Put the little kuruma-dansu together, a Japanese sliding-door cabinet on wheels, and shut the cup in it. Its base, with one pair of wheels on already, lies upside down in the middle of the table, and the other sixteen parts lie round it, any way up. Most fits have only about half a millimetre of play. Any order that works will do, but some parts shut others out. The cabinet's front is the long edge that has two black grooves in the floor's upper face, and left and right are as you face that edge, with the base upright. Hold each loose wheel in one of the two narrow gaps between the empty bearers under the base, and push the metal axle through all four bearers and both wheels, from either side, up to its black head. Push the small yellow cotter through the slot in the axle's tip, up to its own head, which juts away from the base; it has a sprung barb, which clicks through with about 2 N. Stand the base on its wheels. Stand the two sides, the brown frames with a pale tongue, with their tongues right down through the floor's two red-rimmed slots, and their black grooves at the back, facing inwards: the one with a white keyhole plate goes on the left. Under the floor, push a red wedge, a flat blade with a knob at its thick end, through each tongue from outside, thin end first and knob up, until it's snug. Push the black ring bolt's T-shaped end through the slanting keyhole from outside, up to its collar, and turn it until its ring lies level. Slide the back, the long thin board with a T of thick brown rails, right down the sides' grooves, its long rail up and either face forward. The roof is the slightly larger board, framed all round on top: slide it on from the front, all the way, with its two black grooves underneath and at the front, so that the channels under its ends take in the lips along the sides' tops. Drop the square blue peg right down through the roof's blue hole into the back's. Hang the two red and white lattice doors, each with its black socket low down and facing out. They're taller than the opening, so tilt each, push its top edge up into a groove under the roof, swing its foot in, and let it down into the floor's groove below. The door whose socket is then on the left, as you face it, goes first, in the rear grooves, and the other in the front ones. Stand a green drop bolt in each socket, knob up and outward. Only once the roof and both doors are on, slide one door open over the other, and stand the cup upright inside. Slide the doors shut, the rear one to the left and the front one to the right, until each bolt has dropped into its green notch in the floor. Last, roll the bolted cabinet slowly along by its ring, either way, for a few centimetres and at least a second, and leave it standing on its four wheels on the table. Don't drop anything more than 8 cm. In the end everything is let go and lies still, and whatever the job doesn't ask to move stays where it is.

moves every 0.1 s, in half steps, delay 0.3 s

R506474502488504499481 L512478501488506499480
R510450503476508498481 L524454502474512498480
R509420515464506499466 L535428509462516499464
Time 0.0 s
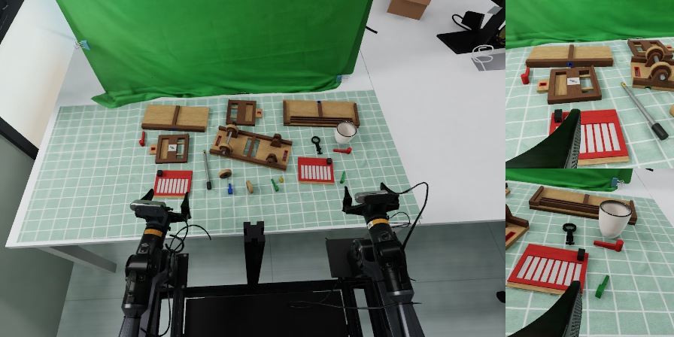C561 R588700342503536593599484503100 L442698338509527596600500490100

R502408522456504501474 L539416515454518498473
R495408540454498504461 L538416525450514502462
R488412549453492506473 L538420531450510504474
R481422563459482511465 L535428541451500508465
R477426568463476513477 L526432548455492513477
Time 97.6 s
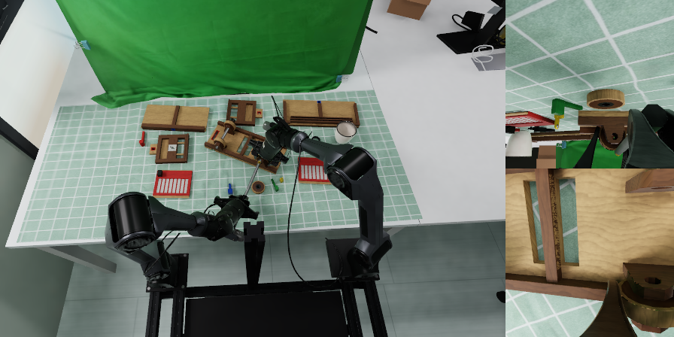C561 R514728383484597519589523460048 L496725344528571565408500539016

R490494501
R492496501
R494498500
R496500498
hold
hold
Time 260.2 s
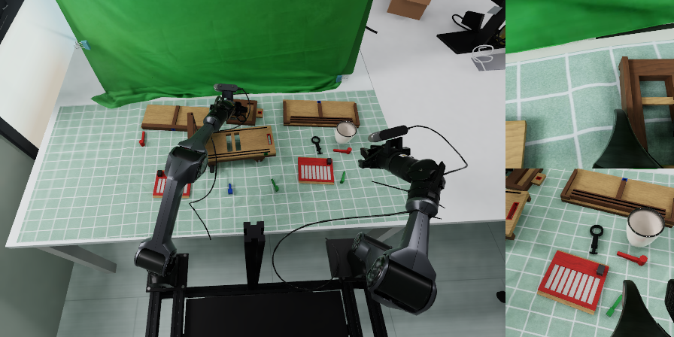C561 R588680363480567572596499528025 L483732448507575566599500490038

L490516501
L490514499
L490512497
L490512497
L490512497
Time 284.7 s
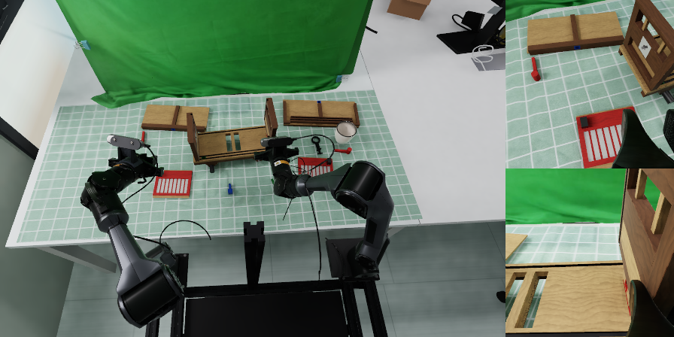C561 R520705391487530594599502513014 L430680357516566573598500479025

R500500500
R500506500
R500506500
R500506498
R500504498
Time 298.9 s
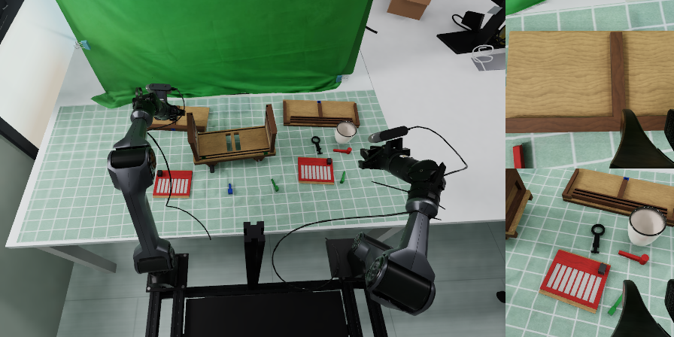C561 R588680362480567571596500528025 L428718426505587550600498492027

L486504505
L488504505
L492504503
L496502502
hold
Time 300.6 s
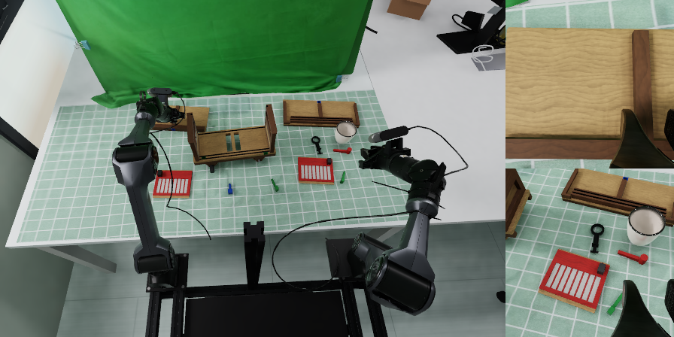C561 R588680362480567571596499528025 L425727432502587550600500495027

L507514509
L507514509
L508510507
L508510507
L508514505
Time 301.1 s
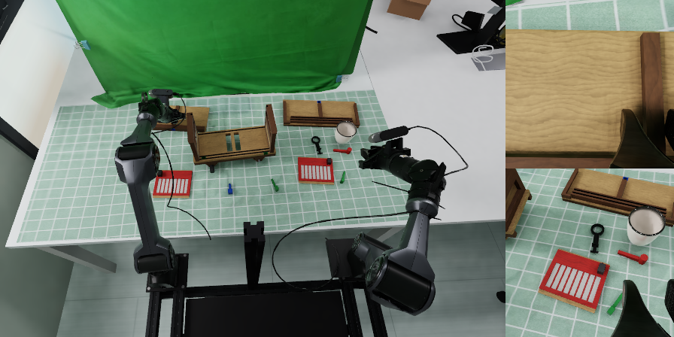C561 R588680362480567571596499528025 L424731434502587550600500495027

L508516503
L508518501
L508518499
L508516499
L508516497
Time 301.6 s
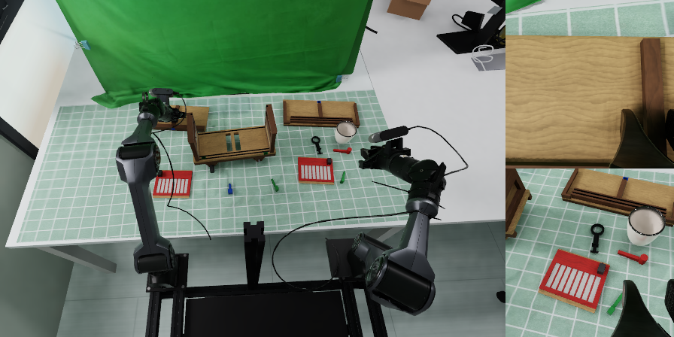C561 R588680362480567571596499528025 L424731436502586551600501495027

L508518497
L508516495
L508516495
L508516495
L508514495
L506514494
L506514494
L506512494
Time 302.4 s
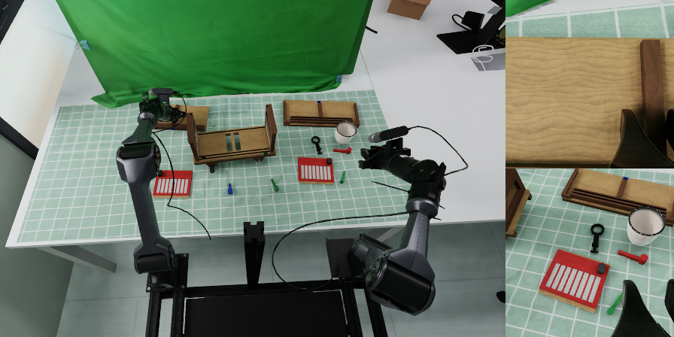C561 R588680362480567571596499528025 L424731436502585552600501495027

L506512494496502500473
L506514494496502500473
L498514494496500500487
L489514491
L489514491
L489514491
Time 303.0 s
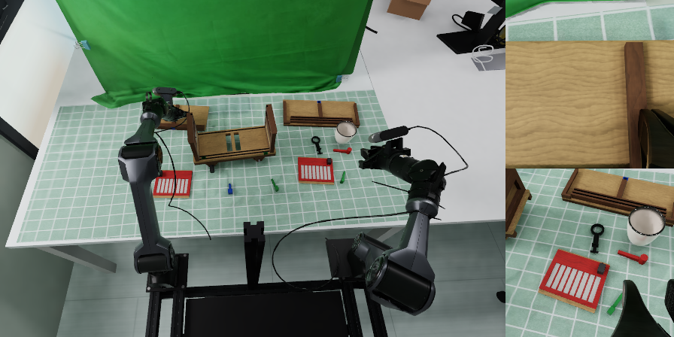C561 R588680362480567571596499528025 L427731437503585552600501493000

L489514491
L489514491
L489514491
L491514491
L489514491
L489514491
L489514491
L489514491
L492506493
L494498496498500500500
L496492498
L498486498500500500500
L497478492500500500536
L493468483500500500536
L494462477500500500525
L492454475500500500506
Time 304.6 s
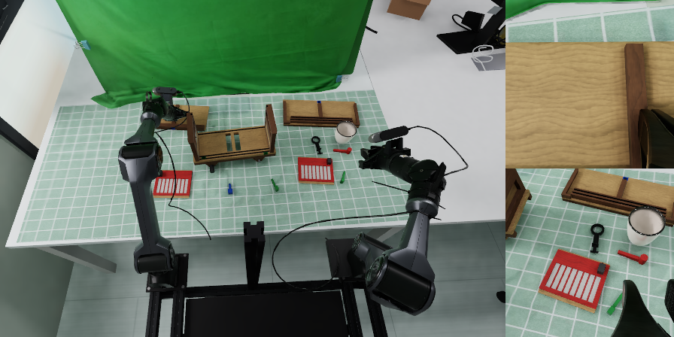C561 R588680362480567571596499528025 L427731437503585552600501493005

L492440479
L491432483
L491440489
L488452495
L488462497
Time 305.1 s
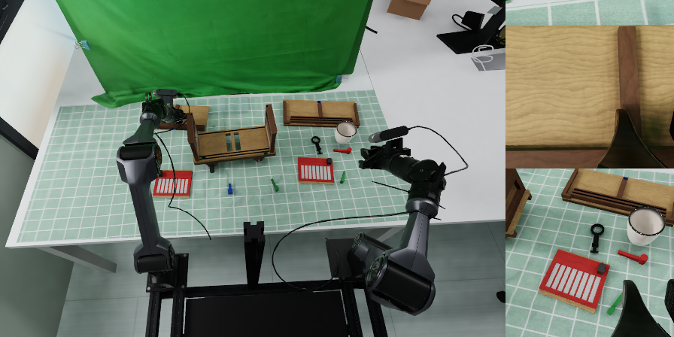C561 R588680362480567571596499528025 L428729433504587550600500492035

L488464497
L488464499
L488462499
L490468501
L494480502
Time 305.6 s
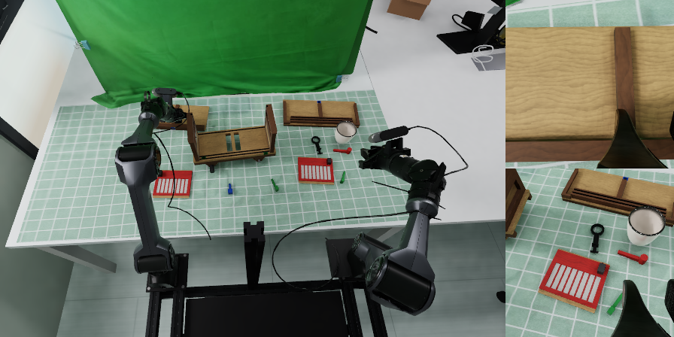C561 R588680362480567571596499528025 L428727432504587550600500492035

L498490500
L502496500
hold
hold
hold
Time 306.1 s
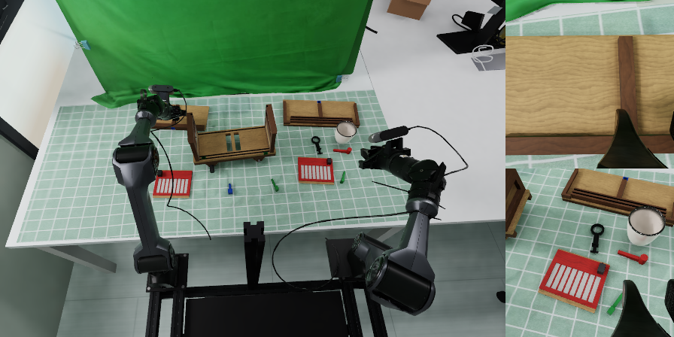C561 R588680362480567571596499528025 L427723432503586552600501493035

L499512508
L497524514
L497534518498498500500
L495540518
L495534514
L495530512
L495526514
L495524516
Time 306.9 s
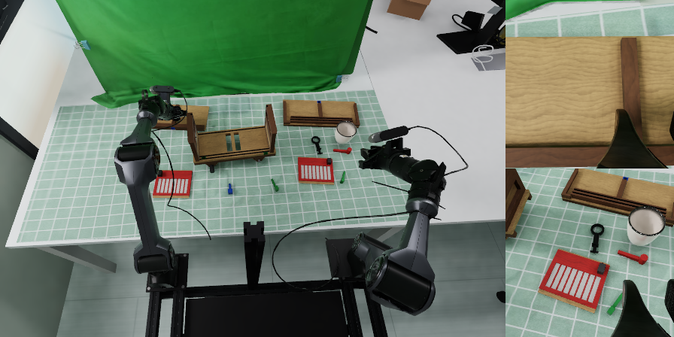C561 R588680362480567571596499528025 L427727434504586551600500493035

L495520514
L495520514
L495520514500498500500
L495518514
L495516510
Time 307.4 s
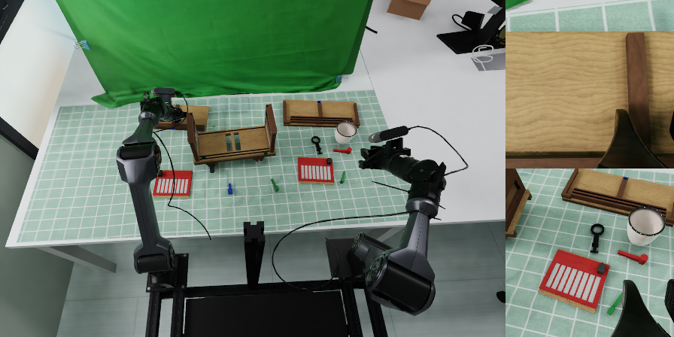C561 R588680362480567571596499528025 L427730435504587550600500493035

L496514504
L496514502
L496512502
L496512502
L496510502
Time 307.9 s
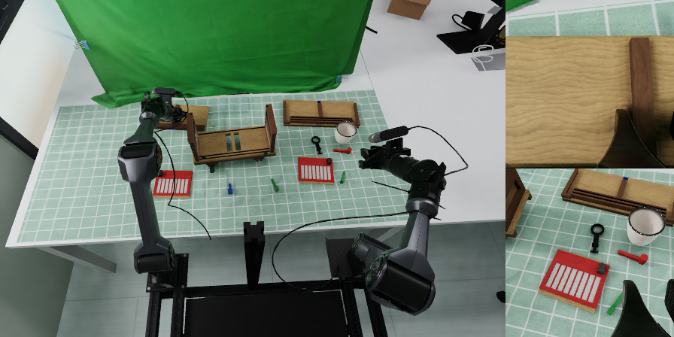C561 R588680362480567571596499528025 L426732436504586550600500493035

L498504502
hold
hold
hold
hold
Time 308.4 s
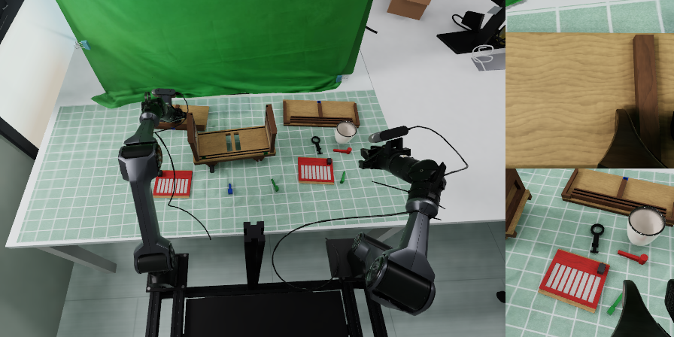C561 R588680362480567571596499528025 L426733437504587550600499494035

L498502500
L500504500
L500504500500500500464
L500504500500500500464
L500504500500500500479
L500504500500502500486
L500504498500502500486
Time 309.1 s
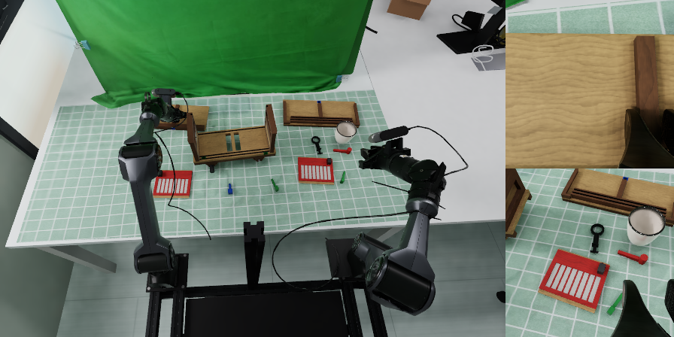C561 R588680362480567571596499528025 L426733437503586550600500494014

L500504498500500500486
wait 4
R482492523502488504500 L501472492
R462484545503476510500 L501440486
R438478569507464517491 L495402486505510510490
R421474582508458523491 L485366491512520523490
R409476587508454525490 L474346500521530536490
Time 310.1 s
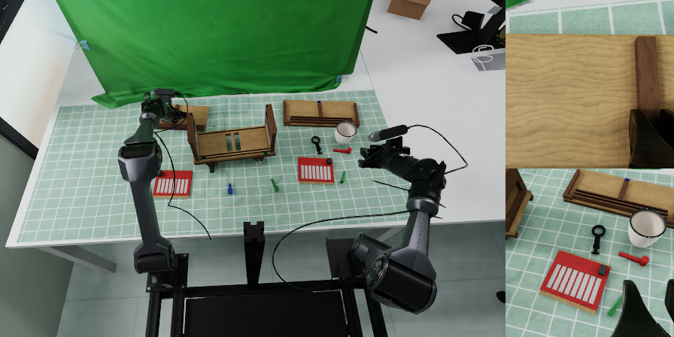C561 R587679364477567571595500531025 L426733436503586550600500494014

R403480585508454525494 L468344502523534544490
R399484580508456525494 L466348499522536550490
R396486578508458525500 L466350497522536552490
R394492574510460527492 L466344495524538558490
R392496570510462527494 L464336493523538560490
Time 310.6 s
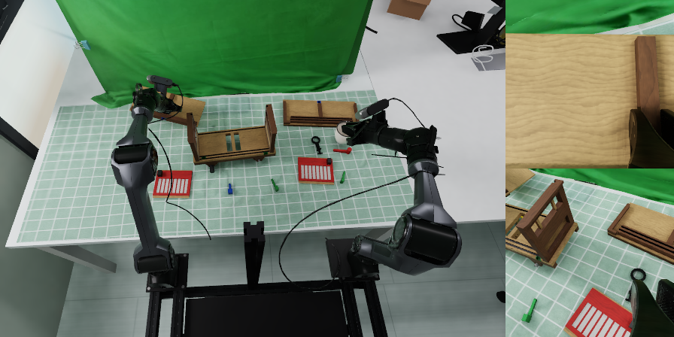C561 R571675382449558563582511556010 L423713435498583556596517478014

R391502564510464527500 L471338490523538564490
R389506560510466527500 L475342488521538566490
R390510552510468525500 L485354487517538568490
R390512548510470525500 L495364490515536567490
R403512535508476523500 L505374490511536569490
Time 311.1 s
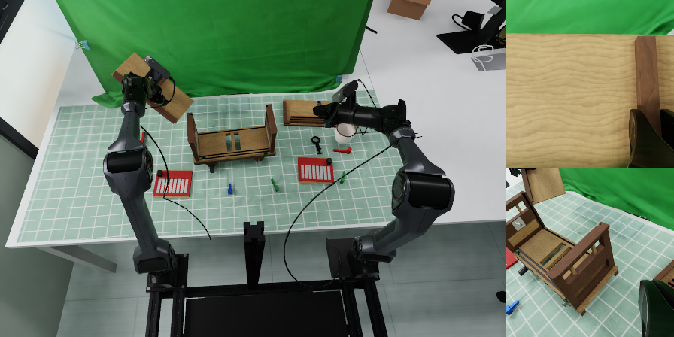C561 R550676399426545550562519576000 L416689434486572568572554457014

R418512526508480521500 L515384491509538569490
R449502512507486515500 L527394494505538569490
R476494504505492508500 L533402494503538568490
R492490497504496506500 L540412497501538566490
R494488494502496504500 L544420497501538566490
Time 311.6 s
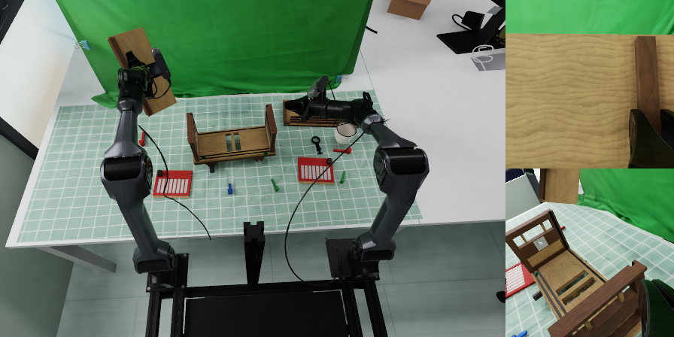C561 R530682408413532538546523586000 L415671434477560576527579445014

R494490494 L552428500499538566490
R494490494 L558432502499536566490
R496492496 L566438501497536566490
R498496498 L572448500495536566490
L583462492493538566490
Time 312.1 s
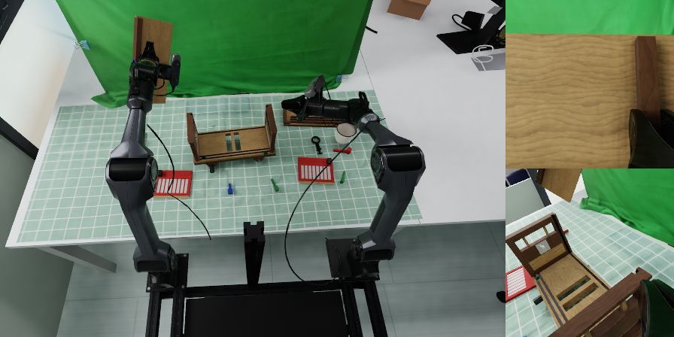C561 R529682408412530537544523587000 L423662435476553581474577442014

L591470487491538565490
L606478474491538564490
L617484463489536561490
L620490449490534553490
L617488437492530546490
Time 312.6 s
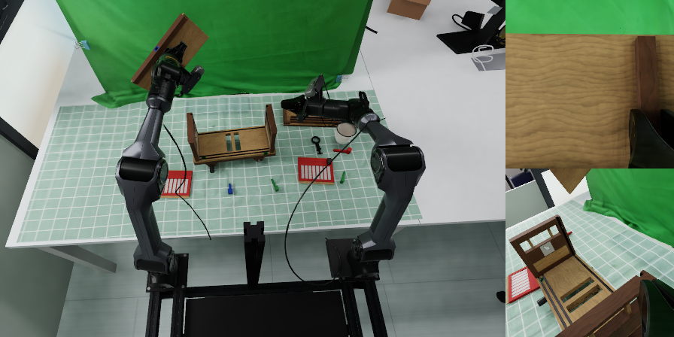C561 R528681408411529536543524587000 L443659436479549585425547454014

L608490426493528540490
L603492420495524536490
L593498415497522534490
L587504412500522532490
L564512429502516526490
